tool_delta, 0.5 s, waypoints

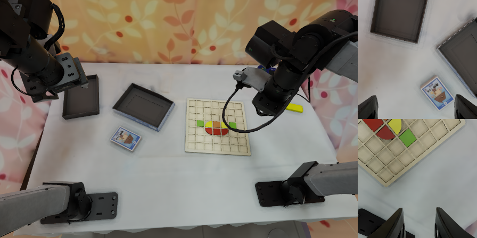R 250 418 272, 11 99 11, 62 -16 77, 28. L -259 377 290, -8 95 29, 89 -7 45, 70. Camera 595, 4 87 49, 100 -4 0

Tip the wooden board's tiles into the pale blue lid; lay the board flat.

R511450531500482472499 L551478443489518536501
